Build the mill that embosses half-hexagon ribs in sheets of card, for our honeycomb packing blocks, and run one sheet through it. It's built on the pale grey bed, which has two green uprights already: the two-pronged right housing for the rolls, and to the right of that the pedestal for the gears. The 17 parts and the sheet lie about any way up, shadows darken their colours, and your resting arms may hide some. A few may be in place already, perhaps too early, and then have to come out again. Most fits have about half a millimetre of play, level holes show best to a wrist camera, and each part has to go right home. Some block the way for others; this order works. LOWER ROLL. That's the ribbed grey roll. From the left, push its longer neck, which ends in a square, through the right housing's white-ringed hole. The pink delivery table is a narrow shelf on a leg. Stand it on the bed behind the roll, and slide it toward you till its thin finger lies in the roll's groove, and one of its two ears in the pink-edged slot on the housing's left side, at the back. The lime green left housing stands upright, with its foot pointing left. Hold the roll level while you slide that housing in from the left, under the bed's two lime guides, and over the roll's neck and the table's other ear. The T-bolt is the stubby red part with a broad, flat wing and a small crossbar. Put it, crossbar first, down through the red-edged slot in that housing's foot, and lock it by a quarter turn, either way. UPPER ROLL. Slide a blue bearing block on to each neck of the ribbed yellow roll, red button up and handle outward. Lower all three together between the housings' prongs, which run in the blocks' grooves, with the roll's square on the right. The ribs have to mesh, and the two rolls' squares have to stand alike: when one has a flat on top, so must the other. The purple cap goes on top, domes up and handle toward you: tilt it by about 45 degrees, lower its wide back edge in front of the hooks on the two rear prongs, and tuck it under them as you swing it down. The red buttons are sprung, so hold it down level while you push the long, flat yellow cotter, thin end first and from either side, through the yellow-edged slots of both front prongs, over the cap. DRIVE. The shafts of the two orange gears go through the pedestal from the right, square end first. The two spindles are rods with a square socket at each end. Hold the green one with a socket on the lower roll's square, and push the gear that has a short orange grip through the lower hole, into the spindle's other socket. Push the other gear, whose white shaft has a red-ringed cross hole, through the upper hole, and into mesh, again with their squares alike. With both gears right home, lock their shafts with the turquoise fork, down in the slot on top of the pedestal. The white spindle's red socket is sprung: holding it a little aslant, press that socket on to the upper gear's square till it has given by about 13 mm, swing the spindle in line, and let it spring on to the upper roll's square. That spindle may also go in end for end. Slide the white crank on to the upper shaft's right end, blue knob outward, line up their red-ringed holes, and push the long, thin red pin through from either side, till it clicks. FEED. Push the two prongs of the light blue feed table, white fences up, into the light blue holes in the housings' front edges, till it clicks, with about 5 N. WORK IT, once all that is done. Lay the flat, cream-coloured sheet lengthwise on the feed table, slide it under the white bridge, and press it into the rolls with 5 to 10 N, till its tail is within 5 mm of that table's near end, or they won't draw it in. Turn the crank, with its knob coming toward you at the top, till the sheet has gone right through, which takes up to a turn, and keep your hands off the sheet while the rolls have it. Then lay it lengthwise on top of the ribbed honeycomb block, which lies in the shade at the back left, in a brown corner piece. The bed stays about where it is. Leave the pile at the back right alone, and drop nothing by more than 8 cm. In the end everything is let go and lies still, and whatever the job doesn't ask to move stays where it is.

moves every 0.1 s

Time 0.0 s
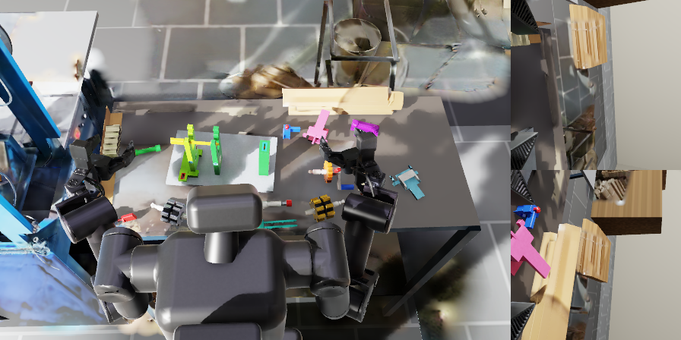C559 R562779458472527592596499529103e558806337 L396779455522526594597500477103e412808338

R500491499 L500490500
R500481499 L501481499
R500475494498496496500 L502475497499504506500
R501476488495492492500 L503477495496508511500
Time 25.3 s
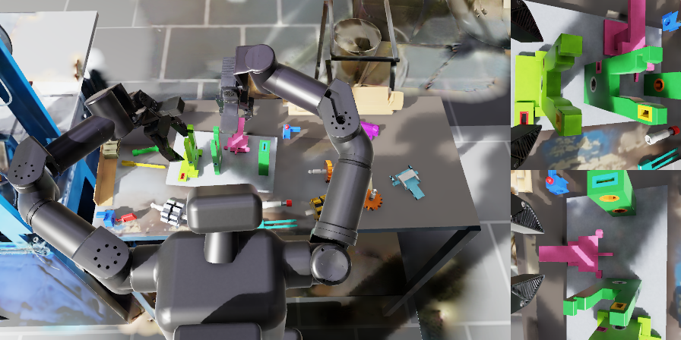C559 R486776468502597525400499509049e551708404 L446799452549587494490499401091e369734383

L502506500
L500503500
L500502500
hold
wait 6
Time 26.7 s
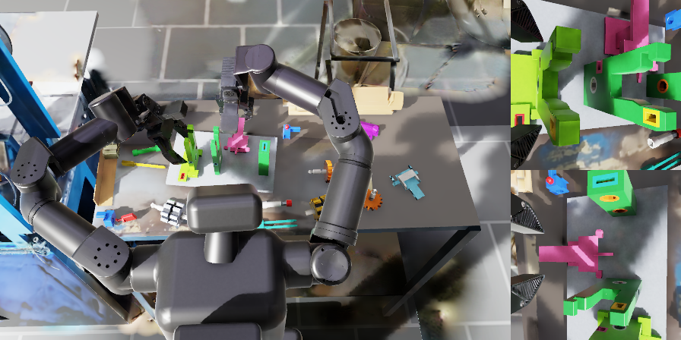C559 R486776468502597525400500509049e551708404 L447803452549587495490500400091e370735384

L505509498
L505507499
L505506500
L505507499
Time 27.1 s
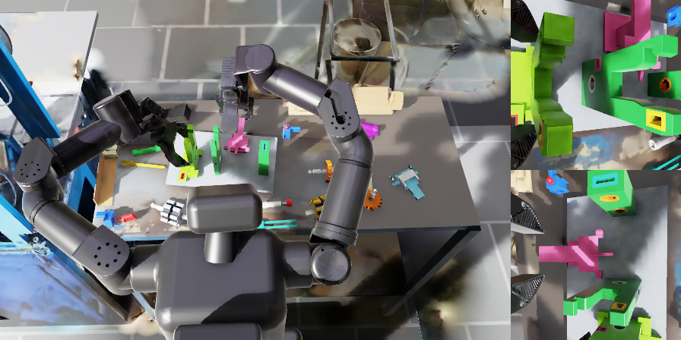C559 R486776468502597525400500509049e551708404 L449806452549587494490499401091e371737385

L504507499
L504507499
L504507499
L503505500
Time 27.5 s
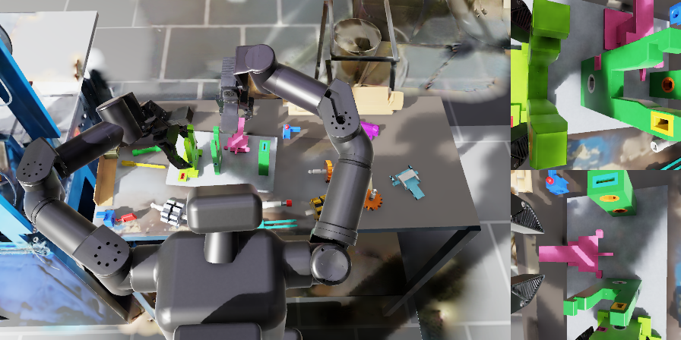C559 R486776468502597525400500509049e551708404 L451808451549587494490499401091e371738385

L502502500500501500466
L501500500500501500466
L501500500500500500472
L500500499499500500486
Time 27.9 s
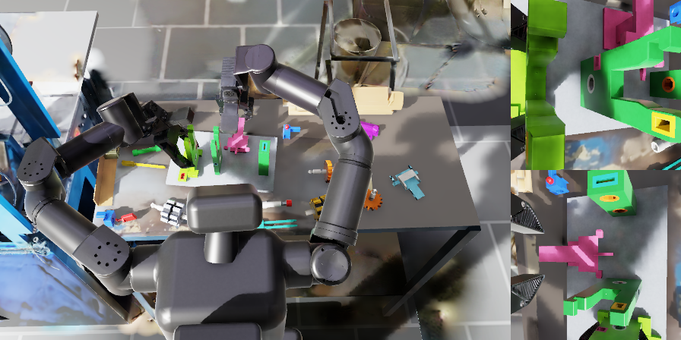C559 R486776468502597525400500509049e551708404 L451809452549587494489500401072e371738386

L500500500499500500486
L500500500500500500486
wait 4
L499500500
L497499500500499500490
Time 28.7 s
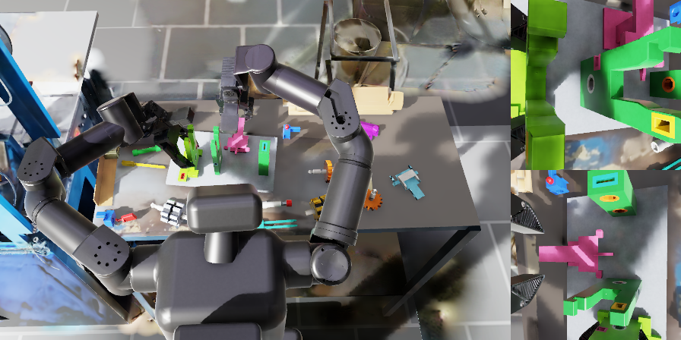C559 R486776468502597525400500509049e551708404 L451809452549587494489499401072e371738386

L495499501
L495499501
L495499501
L494499501
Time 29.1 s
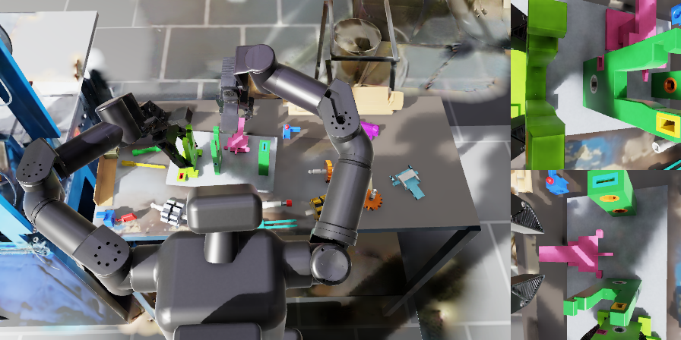C559 R486776468502597525400500509049e551708404 L450809452549587495490499401072e371738385

L493499501
L493499501
L492499501
L491499501
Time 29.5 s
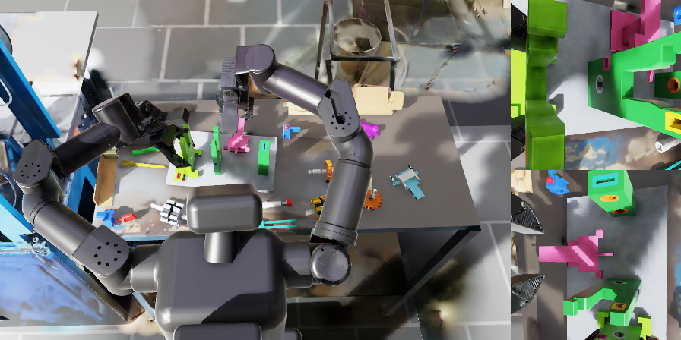C559 R486776468502597525400500509049e551708404 L447809452549587494490499401072e370738384

L493499501
L493498501
L492498502
L492498502
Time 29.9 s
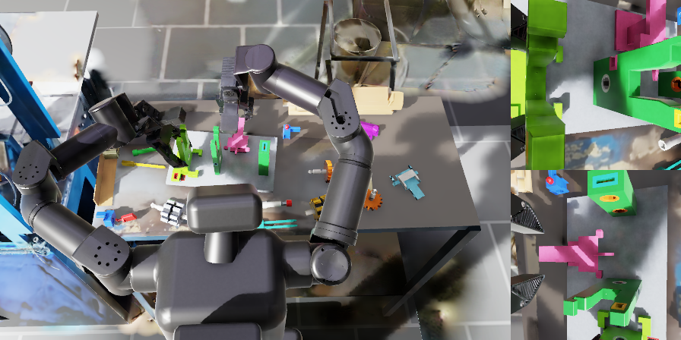C559 R486776468502597525400500509049e551708404 L445809452549587494490499401072e369738383

L494497502
L495496502
L496496503
L498496503
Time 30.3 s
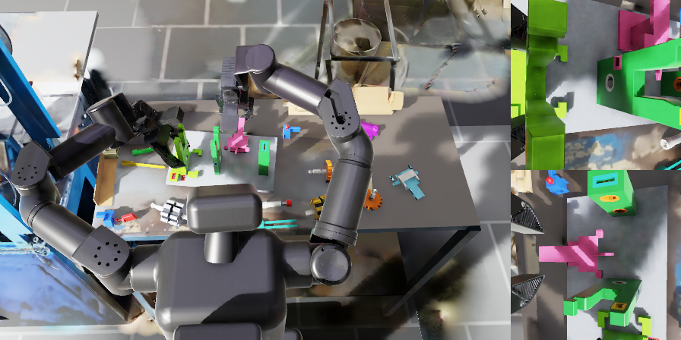C559 R486776468502597525400500509049e551708404 L444809452549587494490498401072e369738383

L499496502
L499497502
L499497502
L500497502
L500497502
L500498502
hold
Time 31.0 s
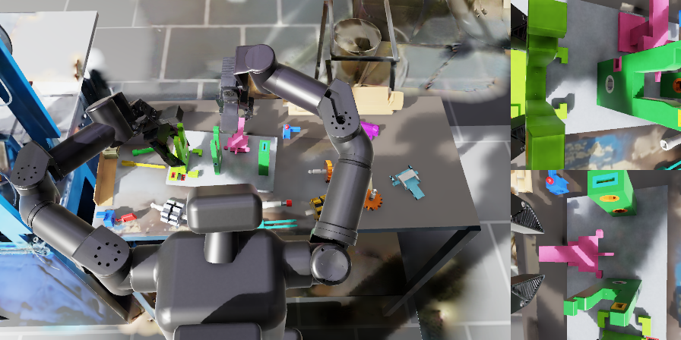C559 R486776468502597525400500509049e551708404 L443808452549587494490499400072e369737383

hold
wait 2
L494494500
L488489500
L478489494
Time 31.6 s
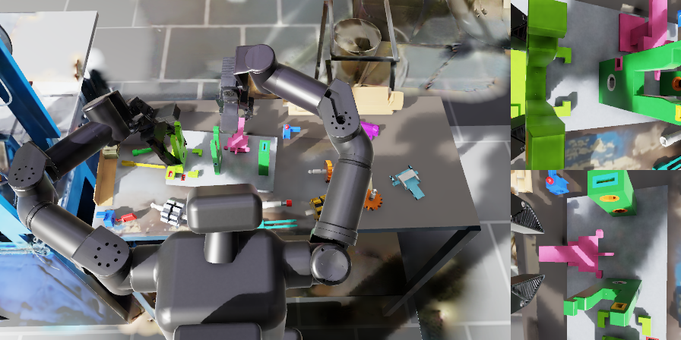C559 R486776468502597525400500509049e551708404 L440805452549587494490499401072e367737381

L472491485
L474494484
L475498481
L474501476
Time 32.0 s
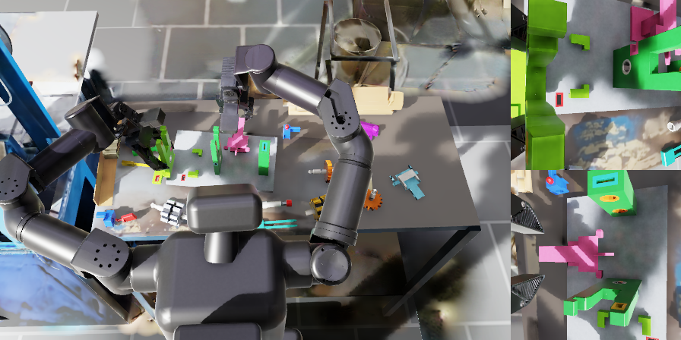C559 R486776468502597525400500509049e551708404 L430803445549587494490500401072e361736372

L475502477
L476503478
L478504479
L480505481
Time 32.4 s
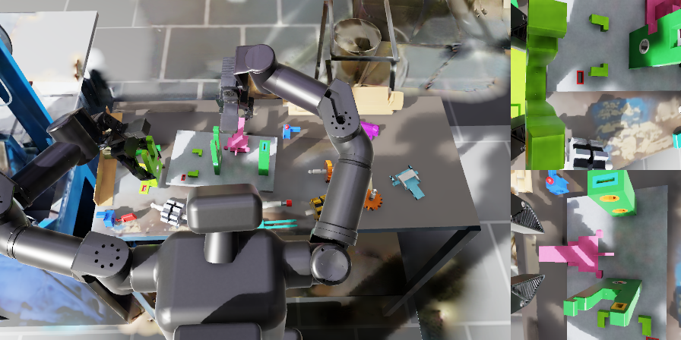C559 R486776468502597525400500509049e551708404 L421803437549587495490500401072e356736362

L487505486
L491509490
L493511491
L494512492
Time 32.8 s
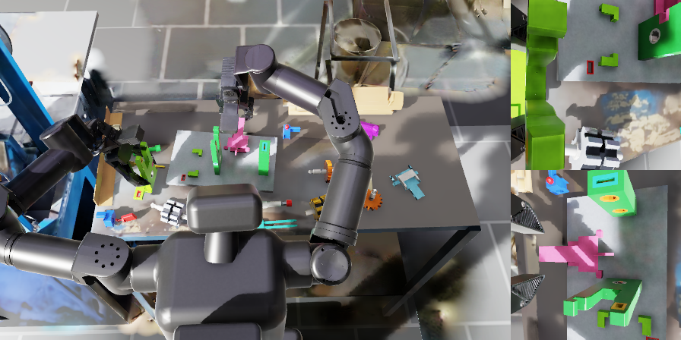C559 R486776468502597525400500509049e551708404 L418806433549587495490500401072e354736358

L495510494
L496509494
L498507496
L499507498
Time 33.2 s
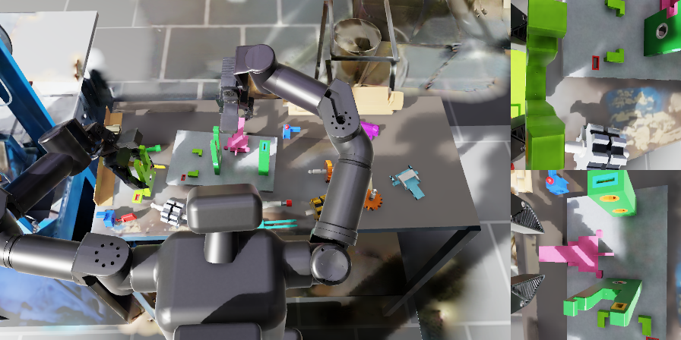C559 R486776468502597525400500509049e551708404 L416808432549587495490500401072e353737356

L500509499
L500510499
L501508498
L501505498
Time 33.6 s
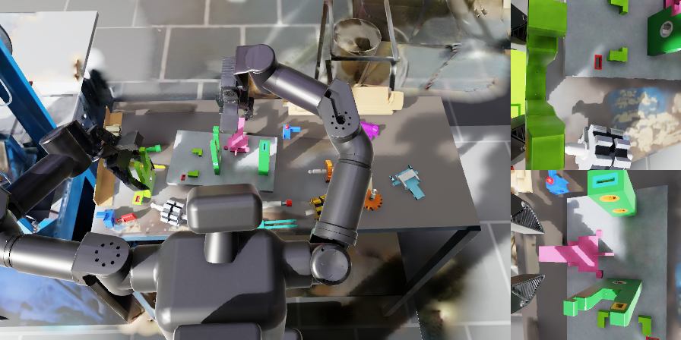C559 R486776468502597525400500509049e551708404 L416810432549587495490499400072e353737356

L500503499
L500503499
L500503499
L501503499
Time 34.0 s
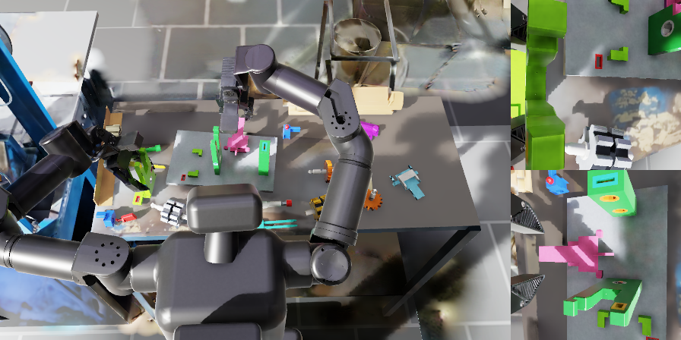C559 R486776468502597525400500509049e551708404 L416811432549587495490499400072e353737356

hold
hold
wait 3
L500502500501499500490
L500504500
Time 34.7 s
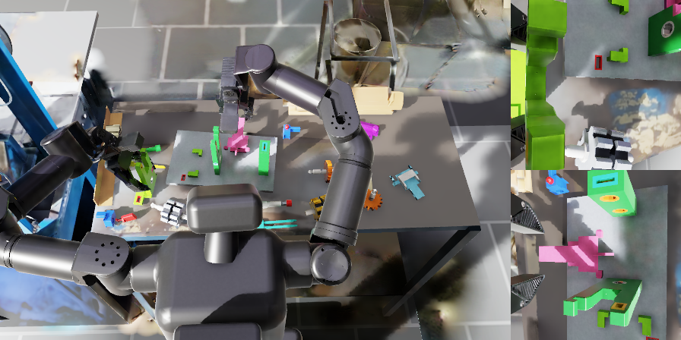C559 R486776468502597525400500509049e551708404 L417812432549587495491500400072e353737356

L499505498
L499505499
L499503500
L500500500
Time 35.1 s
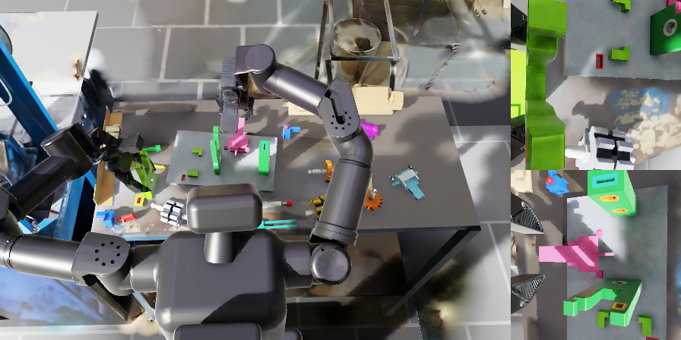C559 R486776468502597525400500509049e551708404 L417813432549587495491500400072e353738356

hold
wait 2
L500500500500500500520
L500500500500500500520
L500500500500500500517
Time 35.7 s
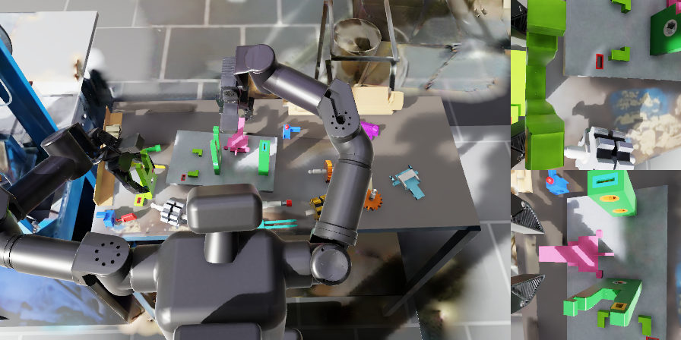C559 R486776468502597525400500509049e551708404 L417813432549587496491500400087e353738356

L500500500500500500507
hold
hold
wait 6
R508501493499503502500 L495492500
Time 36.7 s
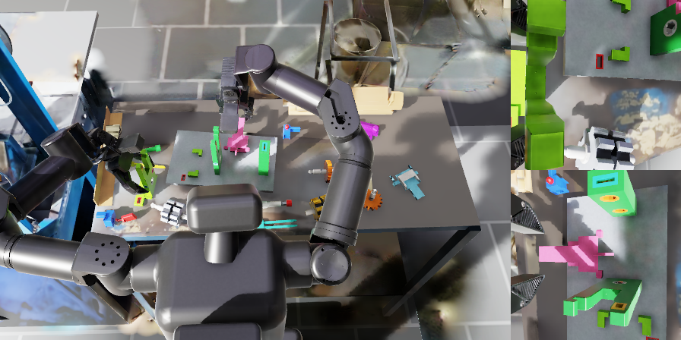C559 R487776468502597525401499510049e553708404 L417812431549587495491500400091e353737356

R515501486498506505500 L491484501
R523500480497507507500 L485474503
R526500477497508508500 L483469503
R528501476496509508500 L482467504
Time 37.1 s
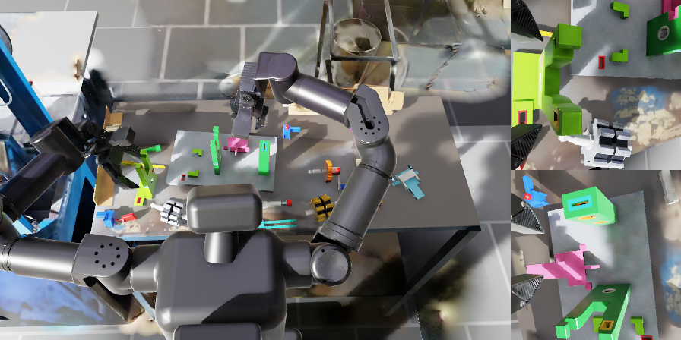C559 R496777460495598521403490522049e568708399 L411803431549587495490499400091e353736354

R528501474496509508512 L483466504
R528501475496509508512 L484464504
R527500475496509508509 L485463503
R516500485498506505500 L490477503
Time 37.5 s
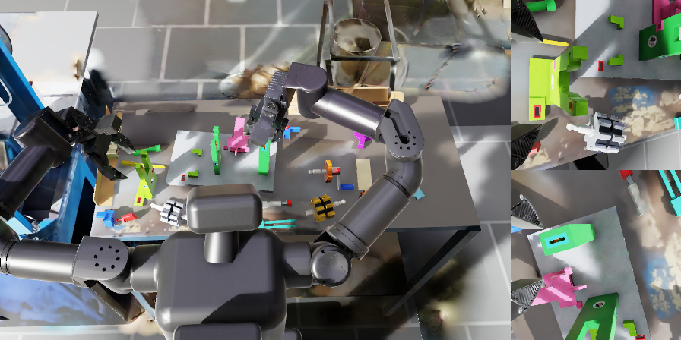C559 R506778451486598517408481535060e584710390 L406790432549587495490500400091e352734352

R516500485498506505511 L494476503502500502500
R521502479497507507511 L496470500501502505500
R528502476496509509508 L497461502503503507500
R517501485498506505500 L500475503502502504500
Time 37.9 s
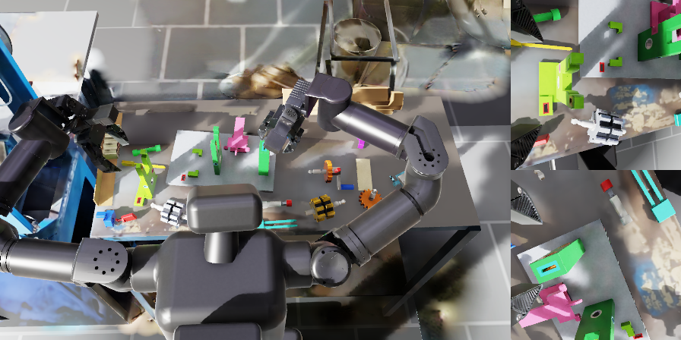C559 R515779443479597514414475545070e595714380 L404780432543590495489500401091e352731353

R516503486498506505511 L502475502502502504500
R520506480497507507511 L501470499501502506500
R527509476496510508508 L503461501503503507500
R515505485498506505500 L502475501503502505500
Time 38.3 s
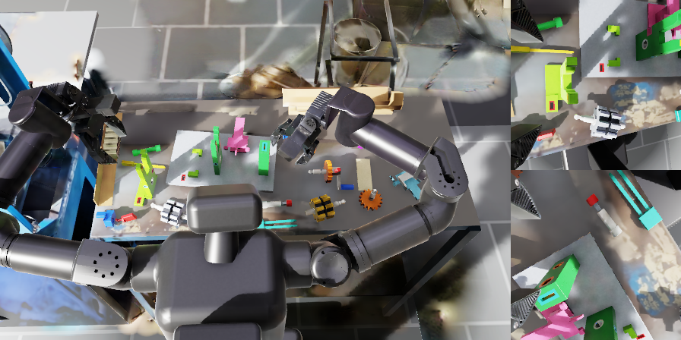C559 R523781436472595513422470555080e604720369 L404769432536593496486501401091e353728355

R515506486498505505511 L512484493503503505500
R519510481497507507510 L520488483501503507500
R525514477496510509508 L526484480502504508500
R514509485497506506500 L516489488502503505500
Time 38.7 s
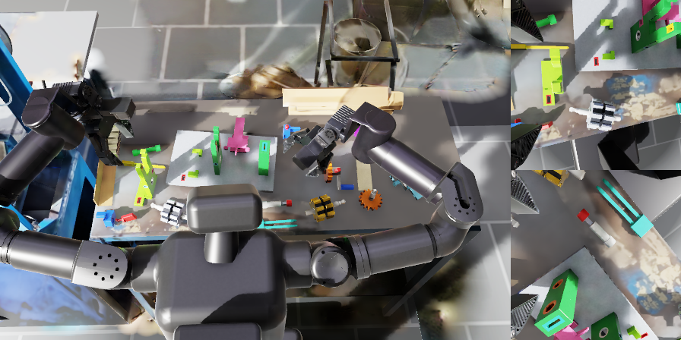C559 R531785429465593513431465564090e610727357 L411764427527596497483502402091e354726357

R514511486497506505500 L517494487502503505500
R518515481496507507500 L523498481502502506500
R524519477495509509500 L529498477502504508500
R514512486497506505500 L517498487502503505500
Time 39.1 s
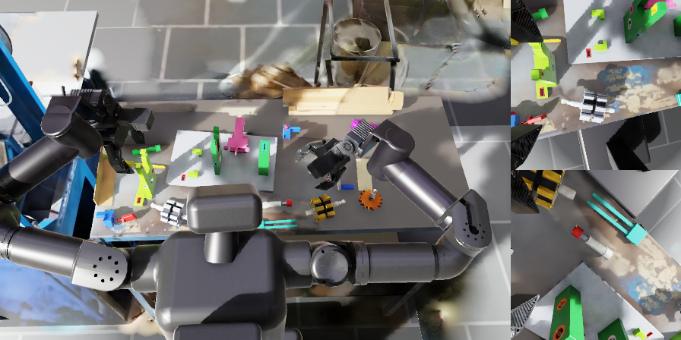C559 R538790423458590512442463572090e613734344 L419763420519598498480502402091e355723359

R513512486498506505500 L518498486502503505500
R517515482497507507500 L523499481502502507500
R524519478495510509500 L529499478502504508500
R514512487497506505500 L518499486501503505500
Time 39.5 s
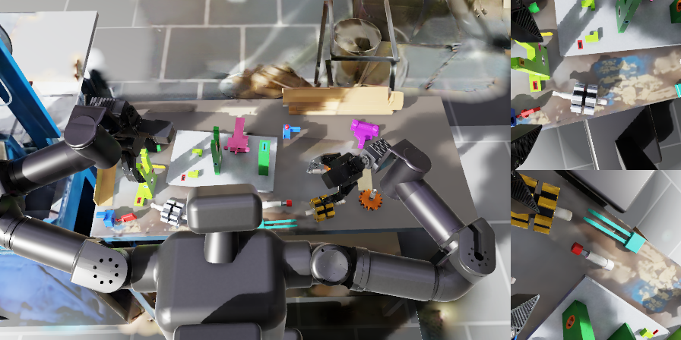C559 R545796416451586513453461579090e613740331 L427764413511599500478502403091e359719365

R514513487497506505500 L517504486501503505500e510481510
R518515483497508507500 L521510482502503507500e515475515
R524520479496510509500e492521461 L524510480503504509500
R518520482497508507500e492517471 L520519484502504509500
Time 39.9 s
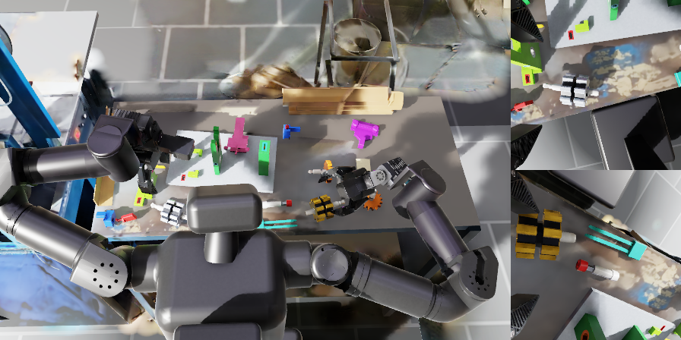C559 R552802409445582515465461585090e611745320 L435768406502600502475503403091e364712372

R512519488498506505500 L515528488502505509500
R508518489498504504500 L512534488501504509500e524492527
R503515493498502502500 L507536492500504508500e523496525
R497511498 L502536497501504509500
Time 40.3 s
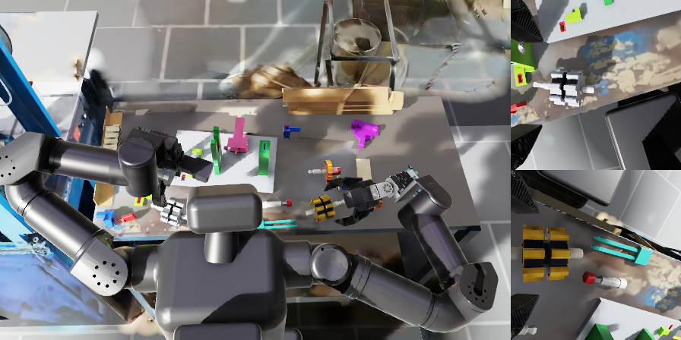C559 R555808406442580516472461588090e610747314 L439781404491599506470503405091e373710382

R494508501 L500537497501503508500
R495505500 L500534495500504507500
R497502500 L500530496499503506500
L499528497500502506500
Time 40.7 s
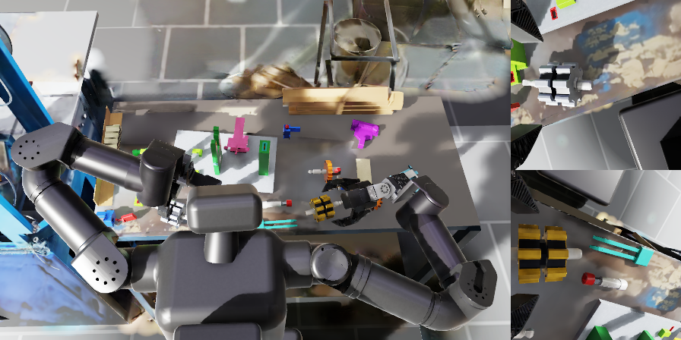C559 R554810406442580516472461588090e610747315 L439794403482598507467500406091e381711390

L500524500501502506500e529484514
L501511503501502504500
L500510502
L499513501501500502500
